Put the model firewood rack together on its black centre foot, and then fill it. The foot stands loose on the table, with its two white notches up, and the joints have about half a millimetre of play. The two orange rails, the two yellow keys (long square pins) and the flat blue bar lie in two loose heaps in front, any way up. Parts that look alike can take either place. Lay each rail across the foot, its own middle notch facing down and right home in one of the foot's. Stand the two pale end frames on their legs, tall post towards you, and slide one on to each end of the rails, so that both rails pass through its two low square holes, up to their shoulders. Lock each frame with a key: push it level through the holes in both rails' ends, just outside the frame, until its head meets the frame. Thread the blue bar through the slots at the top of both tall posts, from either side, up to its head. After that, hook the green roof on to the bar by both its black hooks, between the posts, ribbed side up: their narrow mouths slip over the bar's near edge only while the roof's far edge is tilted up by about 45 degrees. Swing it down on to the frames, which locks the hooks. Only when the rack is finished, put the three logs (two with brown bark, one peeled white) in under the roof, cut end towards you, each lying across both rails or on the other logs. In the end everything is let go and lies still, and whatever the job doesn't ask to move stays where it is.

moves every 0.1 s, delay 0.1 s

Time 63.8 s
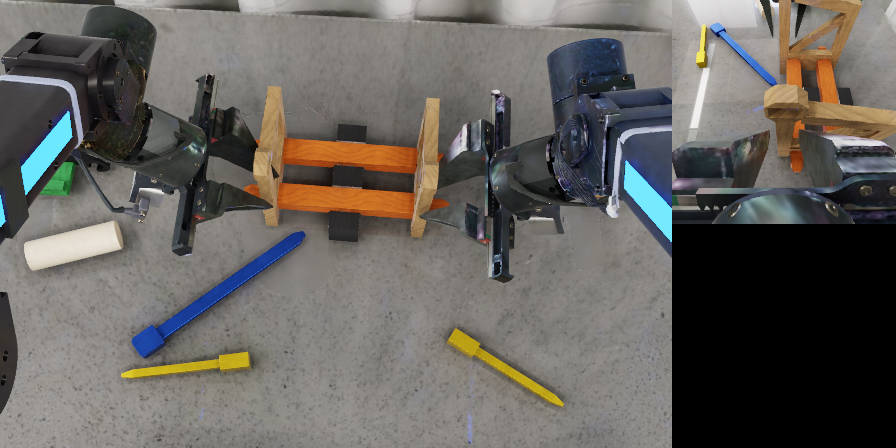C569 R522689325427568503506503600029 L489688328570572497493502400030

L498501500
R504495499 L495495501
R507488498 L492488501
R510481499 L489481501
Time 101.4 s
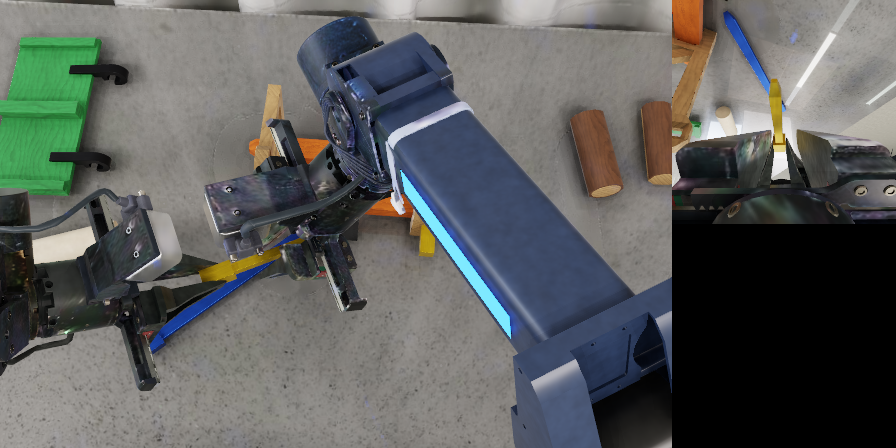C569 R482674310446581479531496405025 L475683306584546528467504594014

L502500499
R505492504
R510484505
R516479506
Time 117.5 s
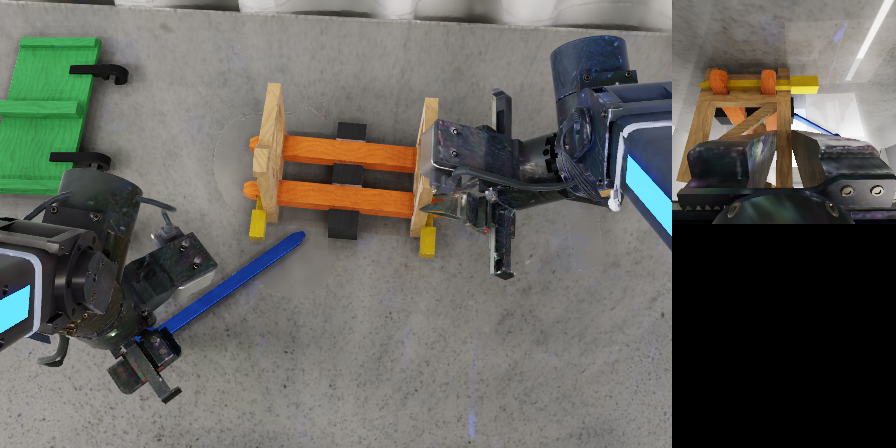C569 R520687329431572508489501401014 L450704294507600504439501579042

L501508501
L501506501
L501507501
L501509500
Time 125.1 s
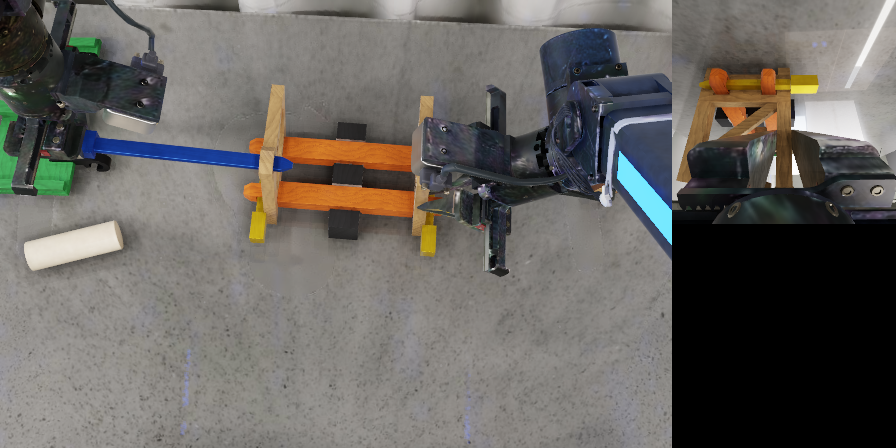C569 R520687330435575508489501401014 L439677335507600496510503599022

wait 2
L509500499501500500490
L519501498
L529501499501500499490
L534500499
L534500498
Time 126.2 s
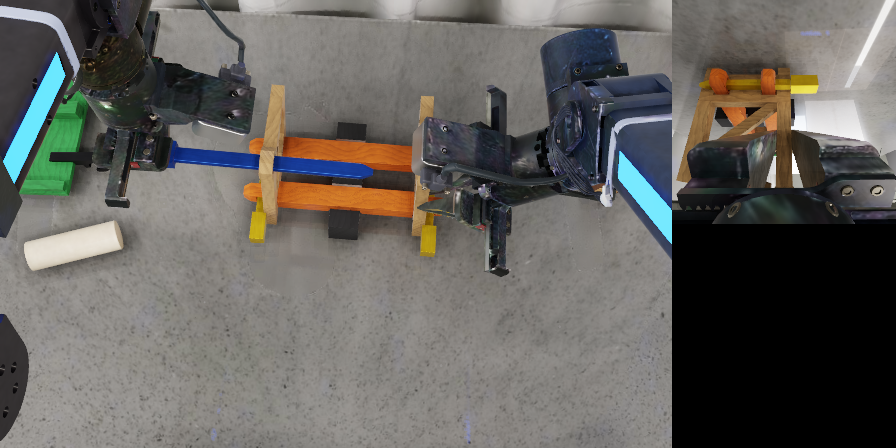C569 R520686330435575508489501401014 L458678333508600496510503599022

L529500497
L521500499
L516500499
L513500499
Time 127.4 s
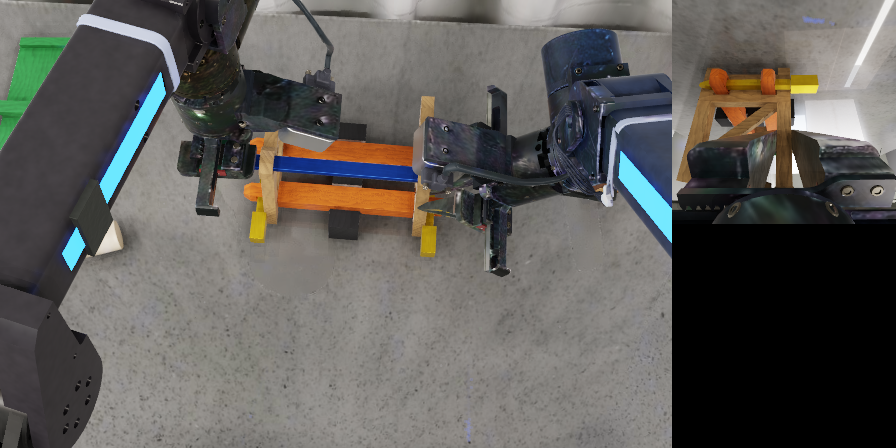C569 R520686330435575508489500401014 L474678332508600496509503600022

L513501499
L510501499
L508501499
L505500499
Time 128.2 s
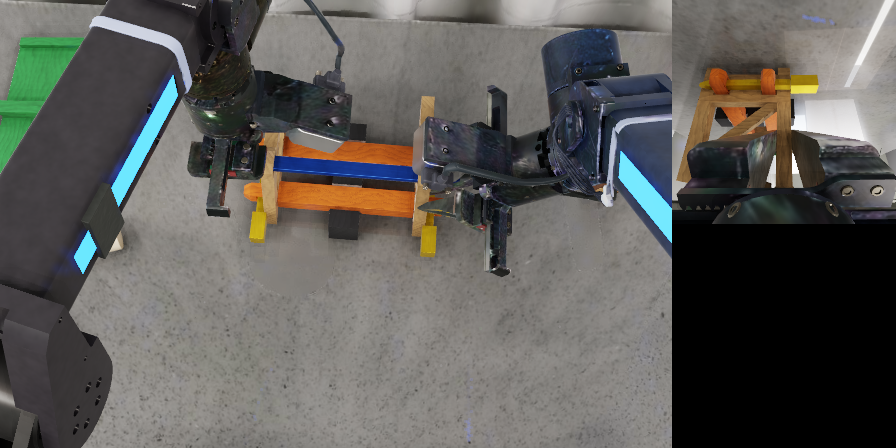C569 R520686330435575508489500401014 L475678332508600496509503600022

L504500499
L504500499
L504500499
L503500499
L503500499
L503500499
L503501499
L503500499
L503500499
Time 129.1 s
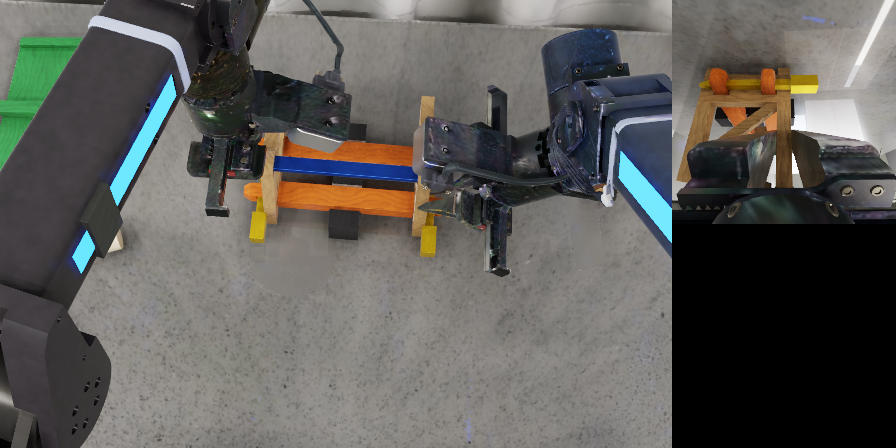C569 R520686330435575508489500401014 L475678332509600496509503600022

L503501499
L503500499500501499516
L502500500500500499516
L500500500500499500513
L491500503501497504500
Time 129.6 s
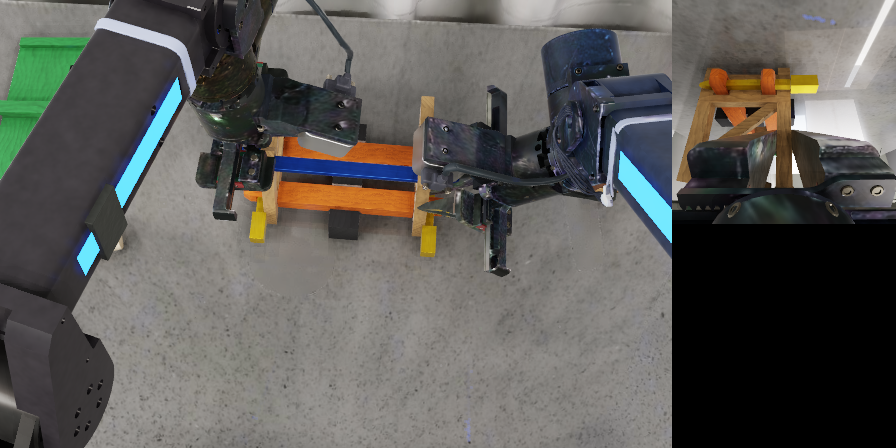C569 R520686330435575508489501401014 L479678330513599494512504599035

L489500504501497504500
L491500503501498503500
L495500502
L491498501
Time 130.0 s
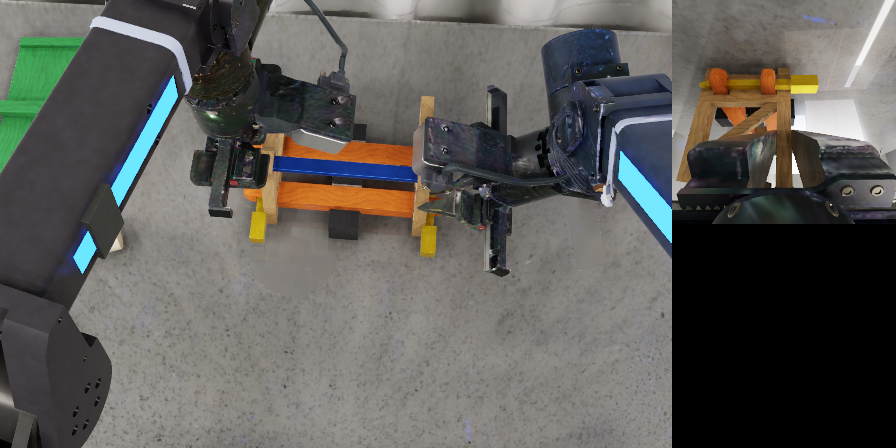C569 R520686330435575508489501401014 L477678331511599496511503599036

L487496500
L486495500
L489494501
L492494501
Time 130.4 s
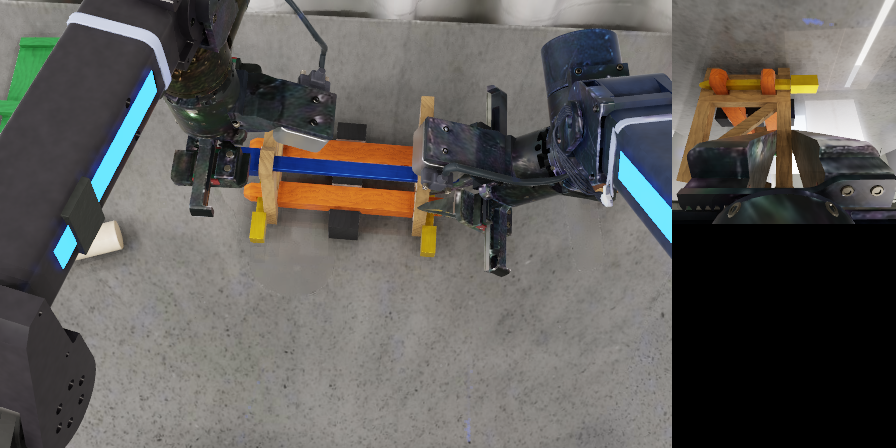C569 R520686330435575508489501401014 L473677331510599495509504600036

L493495500
L492495500
L492495501
L492495500
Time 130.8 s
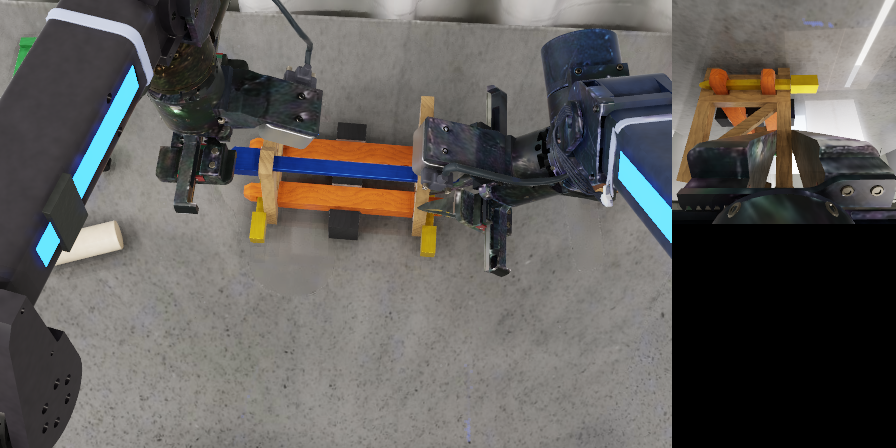C569 R520686330435575508489501401014 L470676332510599496509503600036

L495496500
L498496500
L500497500
L500498500
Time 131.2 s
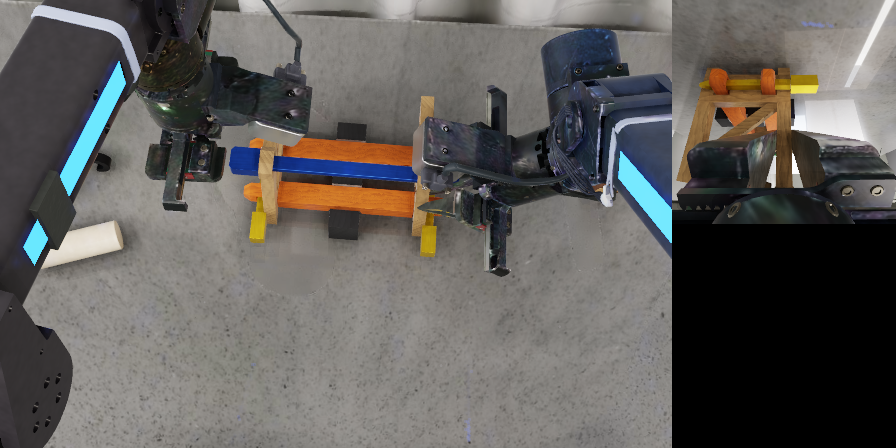C569 R520686330435575508489501401014 L468675332510599496509503599036

L500498500
L500497500
L500498500
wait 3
R500500500500500499516 L487504507503495503500
R500500500500500499516 L475509515506491507500
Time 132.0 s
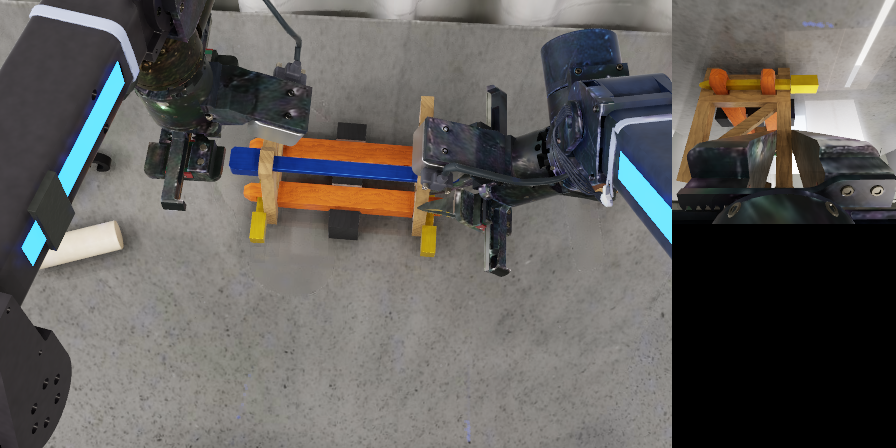C569 R520687330435575508489501401015 L468675332510599496510503599036

R500500500500500500514 L478507515505492506500
R499498500 L477507516506491506500
R499498500 L475510517506490506500
R499498500 L473512517506490507500
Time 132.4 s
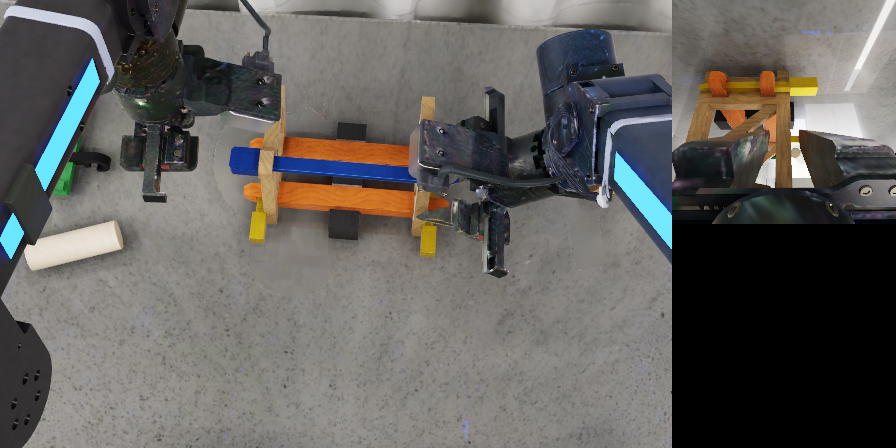C569 R520687330436577508489501401029 L459677336502600503500497600036

R502493500 L470512518507489507500
R505488499 L470515518507488508500
R506487500 L473513517507489507500
R506482501 L484509511506473501500
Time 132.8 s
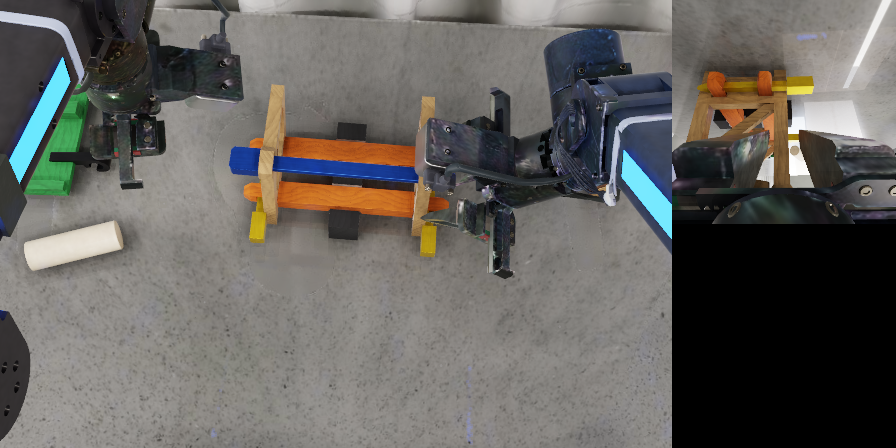C569 R521686329435576507488499401029 L448680342492599512488487598036

R507479500 L495506504506456495500
R517479493502504501500 L501504502507447492500
R526483485502510501500 L501502501507445491500
R521490490502509501500 L501503501505461494500
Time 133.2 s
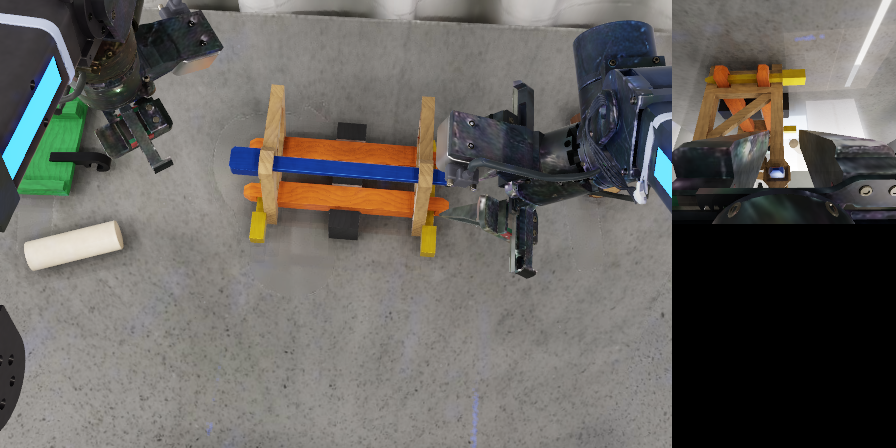C569 R526680326435576509485499401029 L445681342490598515441482579036

R517490489503511501500 L501503501505462494500
R517488481503514502500 L500503501506457493500
R514488485502512501500 L500503501505464494500
R512489486503514501500 L500502502505460494500
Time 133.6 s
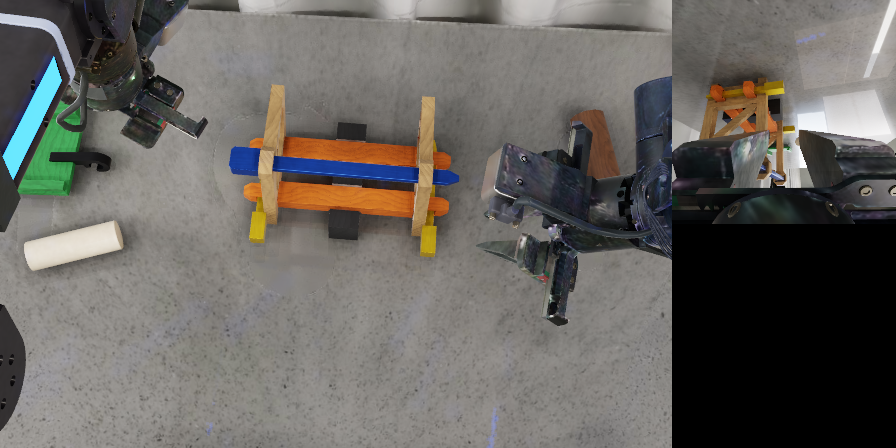C569 R534677319436575519470499404029 L447682340490598515410484541036

R508490477502516501500 L500501503507451492500
R508493476503520501500 L499502502508444491500
R507496481504521501500 L499503501508442491500
R507503486503522501500 L499500503509441491500
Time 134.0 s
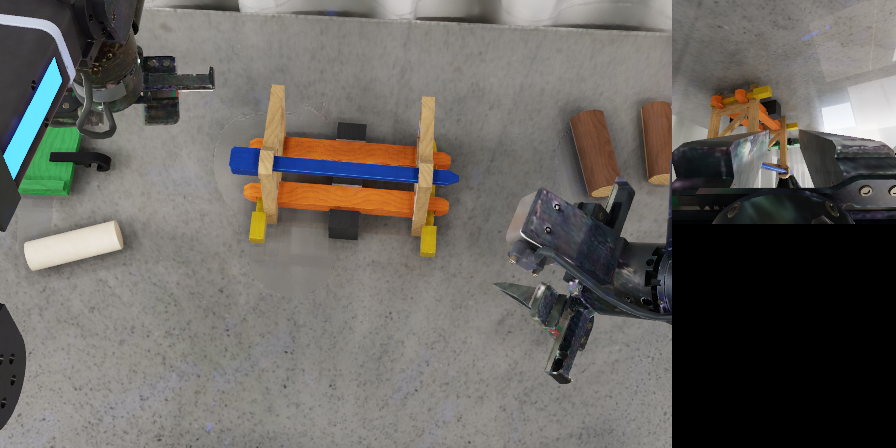C569 R537675308440573532452498412029 L450683339490598516402492483036

R507507490503522501500 L499498504509440491500
R505504498504514500500 L498499503509441491500
R503498505504507499500 L498499502508441491500
R502494508504502499500 L487507509508457499500
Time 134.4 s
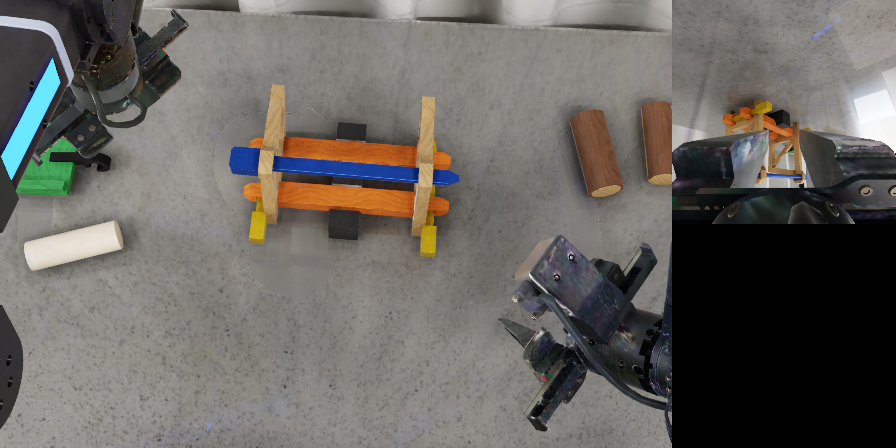C569 R539678302447572544435498424029 L453683341488598517437506422036

R502496505 L475516516507473507500
R501496505 L476517513504486509500
R501496504 L474517513504489509500
R501497504 L472515517506489509500
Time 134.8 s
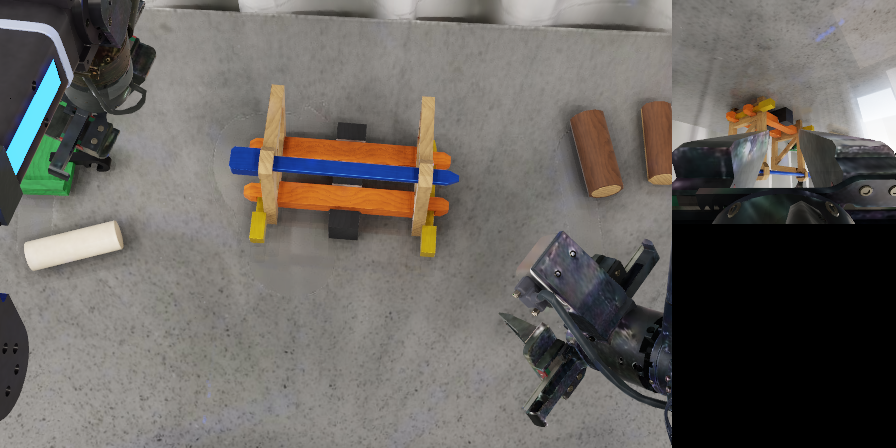C569 R539677303447572545434499425029 L448688346480596519465511407036

R501499502 L469518517507489509500
L476514511504492507500
L481510510504494506500
L484510509504494506500
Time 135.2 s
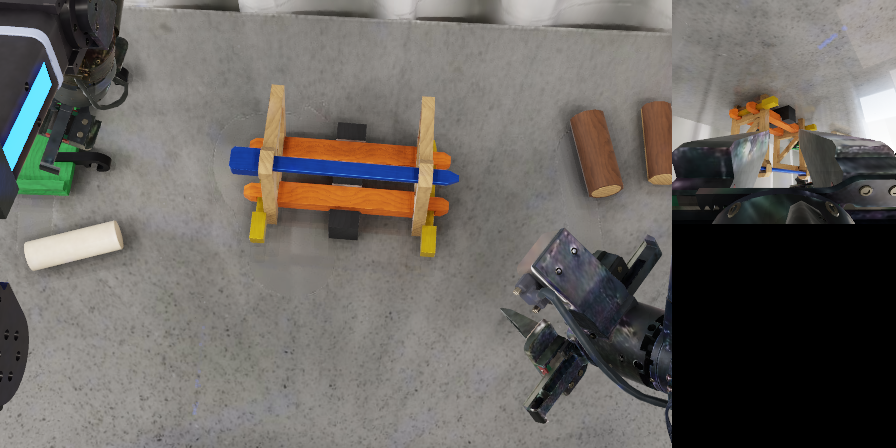C569 R540677303448572547434500425029 L439693351471593522474514405036

L483510509504494506500
L483509508503495506500
L486507506503495505500
L488506505502496505500
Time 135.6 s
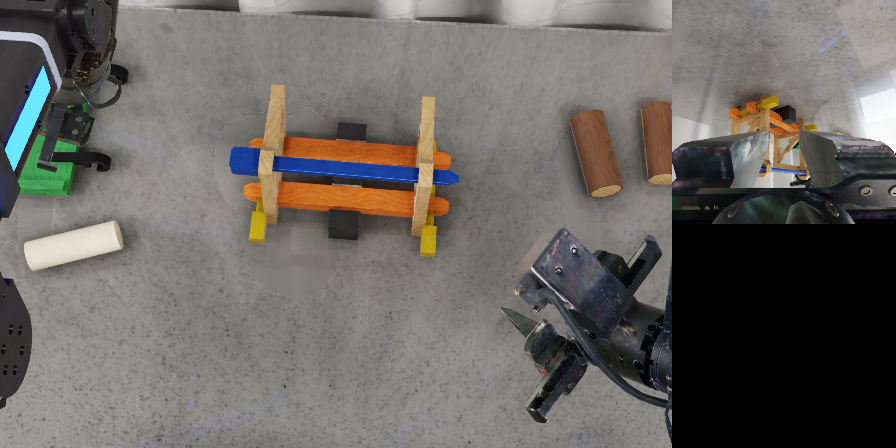C569 R540677303448572547434501425029 L435696354466591524478517404036

L489506505502496505500
L489507503501496505500
L489507502501496504500
L489505502501497504500
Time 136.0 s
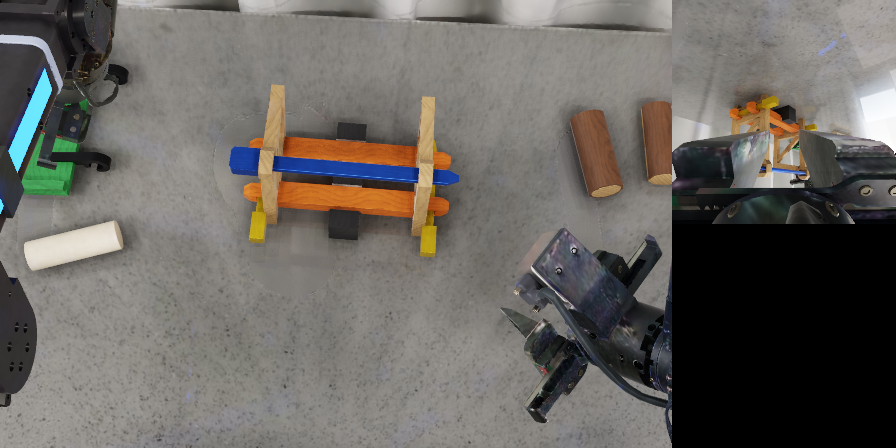C569 R540677303448572547434501425029 L433698356463590525481519404036

L492504502501498503500
L494502501501498503500
L495502501501499503500
L495502500501499503500
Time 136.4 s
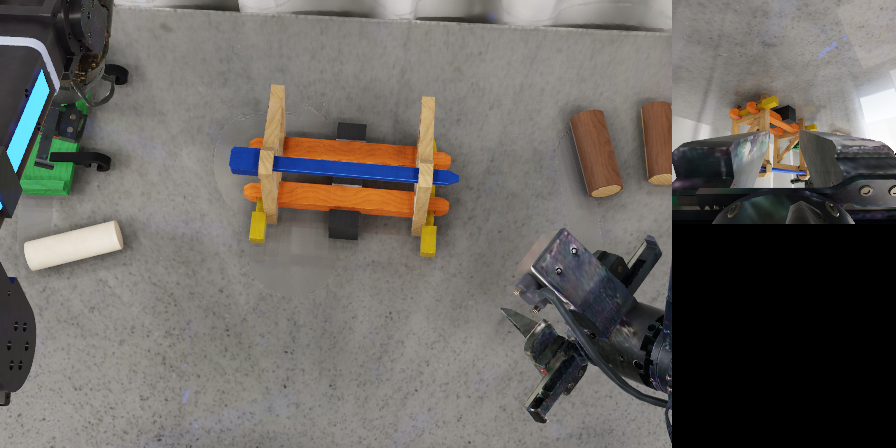C569 R540677303448572547434501425029 L432699357462589525482519404036

L496501501500499503500
L497498501
L498501499
L499504498
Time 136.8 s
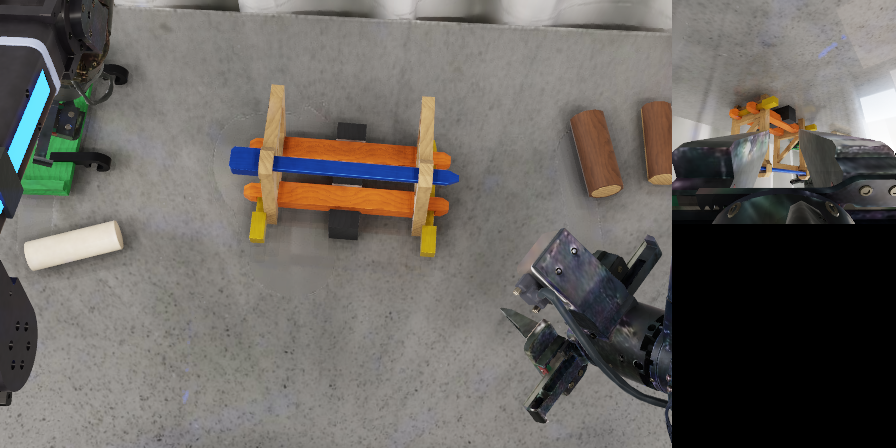C569 R540677303448572547434501425029 L431699357460588525482519404036

hold
hold
hold
hold
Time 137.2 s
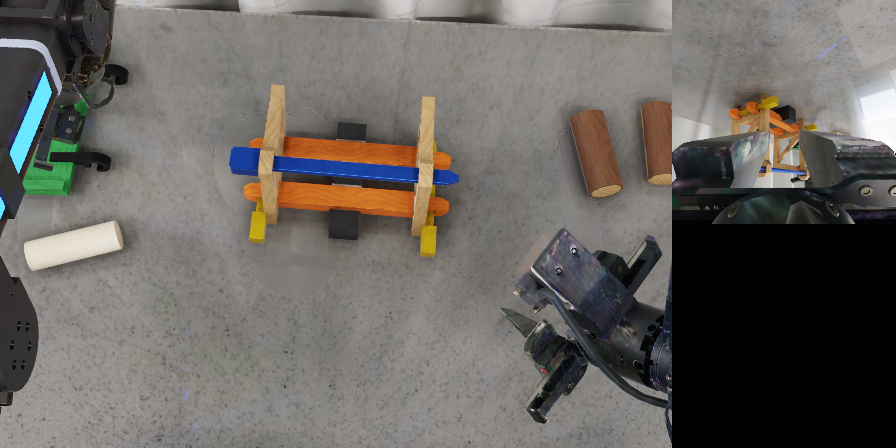C569 R540677303448572547434501425029 L430699357460588524482518403036

hold
hold
hold
L499506501
L497510502
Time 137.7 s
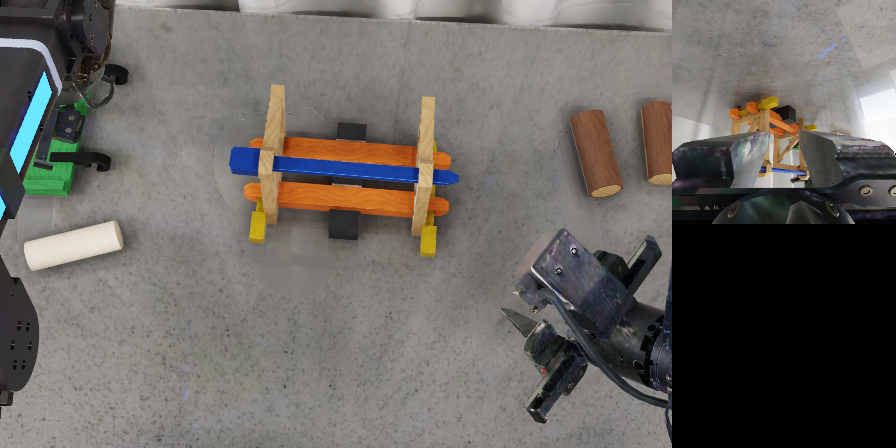C569 R540677303448572547434501425029 L430700357460588524482519403036

L496512502
L496508502
L498505503
L499506503
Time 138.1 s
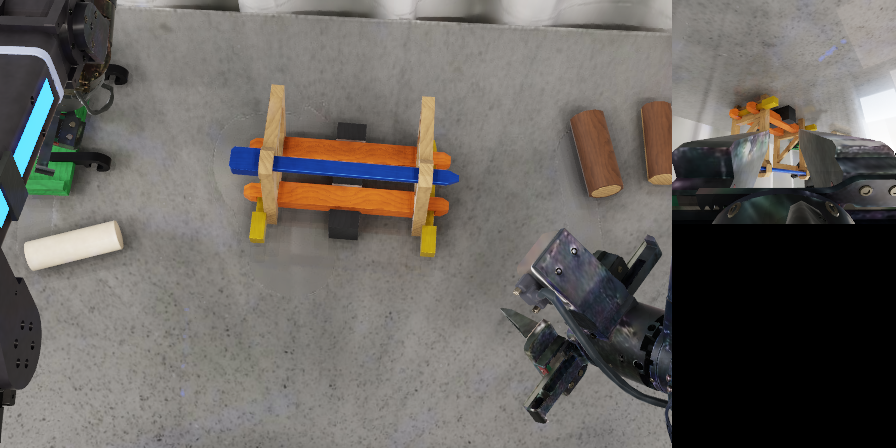C569 R540677303448572547434501425029 L429703357459588524483518403036

L498507503
L498507503
L497507502
L498505501
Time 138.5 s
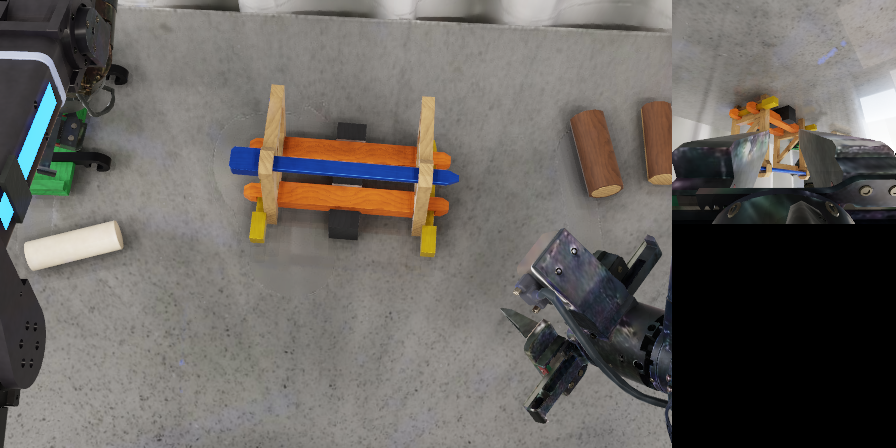C569 R540677303448572547434501425029 L429706358459588524483519403036

L499502501
hold
hold
hold
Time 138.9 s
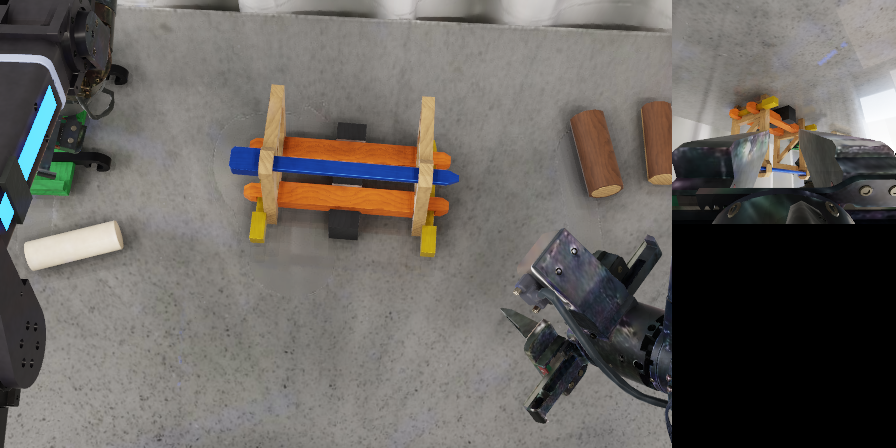C569 R540677303448572547434501425029 L428707358459588524483518403036

hold
hold
hold
hold
